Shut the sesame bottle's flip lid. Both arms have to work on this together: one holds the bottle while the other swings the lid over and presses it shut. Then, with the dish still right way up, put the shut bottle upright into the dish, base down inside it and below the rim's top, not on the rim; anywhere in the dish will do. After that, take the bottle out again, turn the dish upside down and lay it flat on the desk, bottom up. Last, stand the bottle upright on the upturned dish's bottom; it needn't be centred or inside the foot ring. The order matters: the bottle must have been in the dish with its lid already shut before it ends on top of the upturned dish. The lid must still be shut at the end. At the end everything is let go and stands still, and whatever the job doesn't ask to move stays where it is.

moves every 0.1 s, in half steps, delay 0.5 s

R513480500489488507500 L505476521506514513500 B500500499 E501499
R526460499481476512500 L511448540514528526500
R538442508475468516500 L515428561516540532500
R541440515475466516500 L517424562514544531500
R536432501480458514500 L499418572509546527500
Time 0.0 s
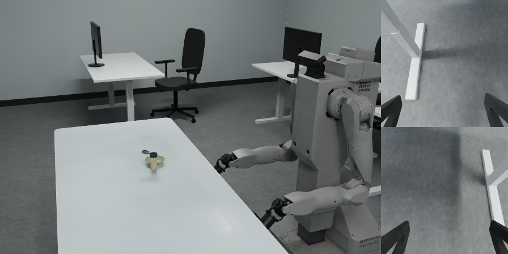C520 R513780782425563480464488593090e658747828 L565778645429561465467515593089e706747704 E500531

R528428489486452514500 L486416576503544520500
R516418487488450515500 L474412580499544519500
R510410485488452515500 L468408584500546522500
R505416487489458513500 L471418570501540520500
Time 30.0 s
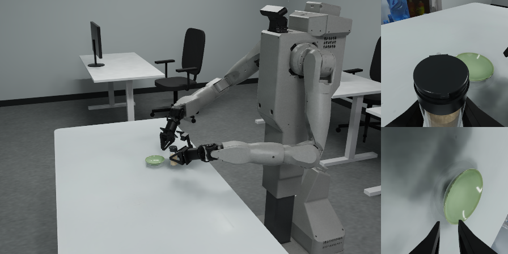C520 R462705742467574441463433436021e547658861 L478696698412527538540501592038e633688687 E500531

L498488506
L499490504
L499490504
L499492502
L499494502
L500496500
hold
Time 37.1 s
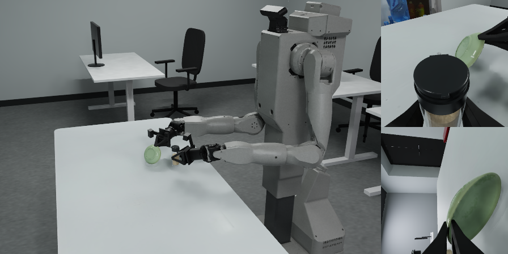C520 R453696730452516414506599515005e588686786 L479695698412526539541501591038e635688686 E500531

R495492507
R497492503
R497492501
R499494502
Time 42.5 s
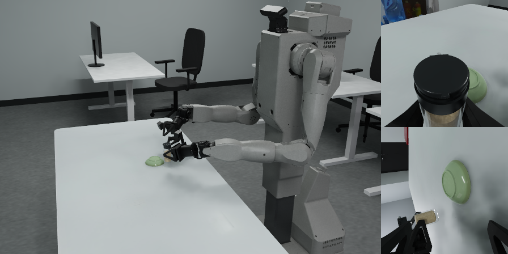C520 R467698754457546423523589540085e591689831 L465697717413527541542500591038e621687695 E500531

L492530504
L497528497
L499514497
L500508496e498496489
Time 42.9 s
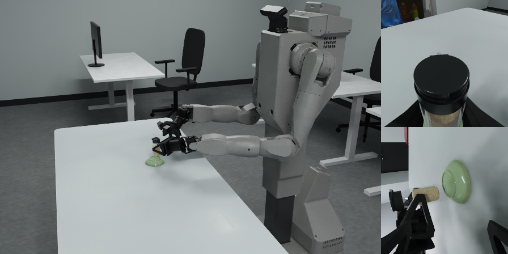C520 R467698754457546423523589540085e592689831 L452697731413526541543500590038e609685703 E500531

L500504496e498496489
L500502496
L500502496
L500504496
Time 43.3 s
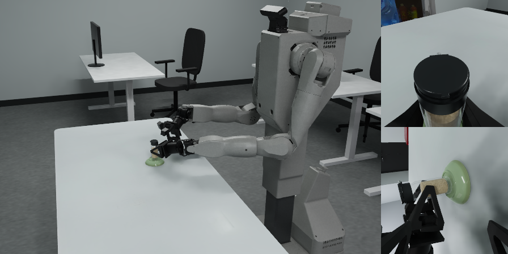C520 R467698754456546423523589540085e592689831 L451701732412525541543500590038e607684705 E500531

L500502496
hold
hold
hold
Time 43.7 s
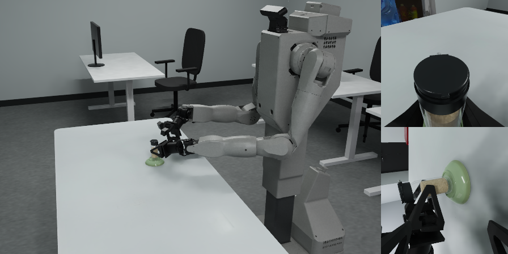C520 R467698754456546423523589540085e592689831 L451701732412525541543500591038e607684704 E500531

L501500498500500500525
L501500498500500500525
L500498500500500500518
L499494502
L500492504
L500494504
L499496502
L530490488500500500509
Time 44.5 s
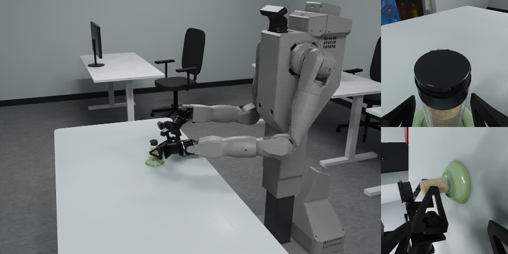C520 R467698754456546423523589540085e592689831 L451702732412526541542500591061e607684704 E500531

L561484474500500500509
L590474459500500500507
L600474450
L584474458
L564474472
L533484487
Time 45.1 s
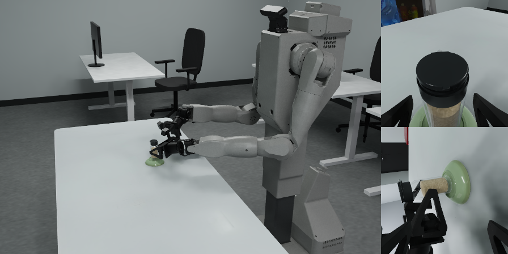C520 R467698754456546423523589540085e592689831 L455698731412524541542501591069e612685702 E500531

L513494500
L503498503
hold
hold
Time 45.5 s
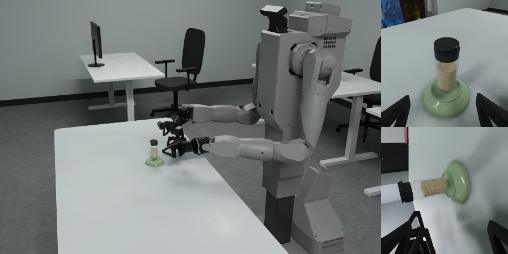C520 R467698754456546423523589540085e592689831 L471695721412525540541501591071e626689696 E500531

hold
hold
hold
hold
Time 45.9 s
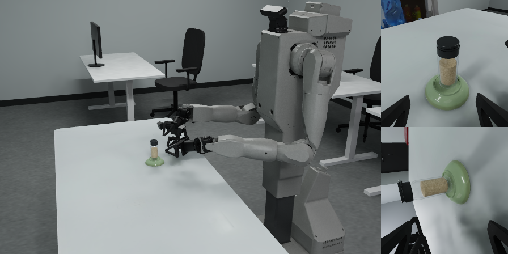C520 R467698754456546423523589540085e592689831 L473694721412525540541501591071e628689695 E500531

hold
hold
hold
hold
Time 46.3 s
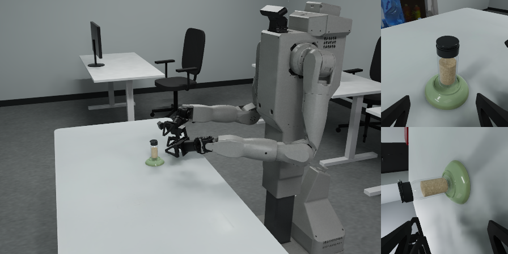C520 R467698754456546423523589540085e592689831 L473694721412525540541501591071e628689695 E500531

hold
hold
hold
hold
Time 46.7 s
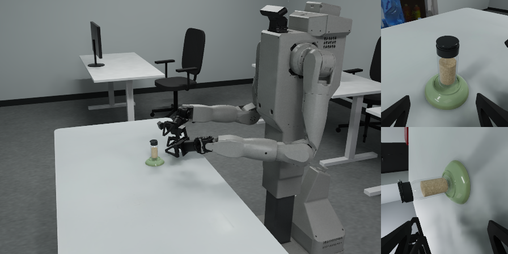C520 R467698754456546423523589540085e592689831 L473694721412525540541501591071e628689695 E500531

hold
hold
hold
hold
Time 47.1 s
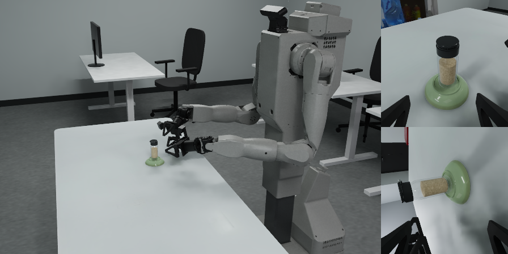C520 R467698754456546423523589540085e592689831 L473694721412525540541501591071e628689695 E500531

done
